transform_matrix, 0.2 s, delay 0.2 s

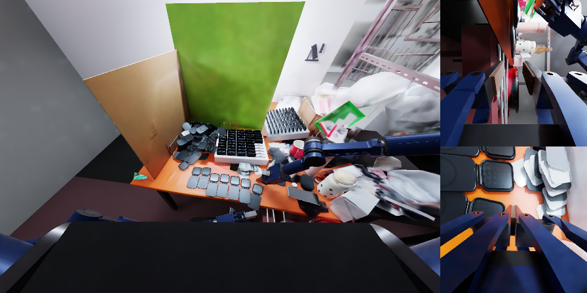R 366 -223 24, 22 37 -90, 95 -28 11, 0. L 191 -159 5, 22 -98 0, 0 0 100, 29. Base. Camera 21 -1 682, 68 1 -73, 1 -100 0
right matrix: 0.212 0.952 0.219 0.366 0.884 -0.283 0.373 -0.223 0.417 0.115 -0.902 0.024; gripper: 0.000
left matrix: 0.975 0.003 0.221 0.191 0.221 0.003 -0.975 -0.159 -0.004 1.000 0.002 0.005; gripper: 0.029
base: 0.000 0.000 0.000

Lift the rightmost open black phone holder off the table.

right matrix: 0.211 0.952 0.220 0.367 0.884 -0.282 0.372 -0.223 0.417 0.116 -0.902 0.022
left matrix: 0.975 0.004 0.220 0.191 0.220 0.004 -0.975 -0.159 -0.005 1.000 0.003 0.005; gripper: 0.030
